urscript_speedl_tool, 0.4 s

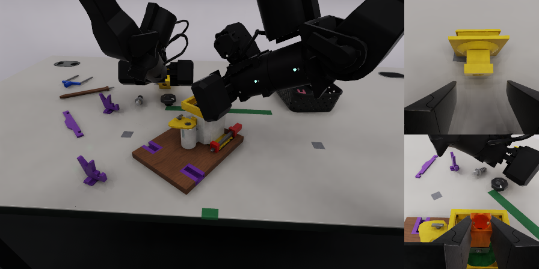R 13 185 385, -68 49 54, 62 -2 79, 20. L -111 249 595, 0 57 82, 100 0 -1, 52. Camera 301, 1 60 80, 100 -2 0

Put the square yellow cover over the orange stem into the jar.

speedl(in_tool([-0.005, 0.001, 0.006, -0.02, -0.03, 0.01]), a=5) # right
rq_move(233) # right
speedl(in_tool([0.000, 0.000, 0.000, 0.00, 0.00, 0.00]), a=5) # left
rq_move(89) # left
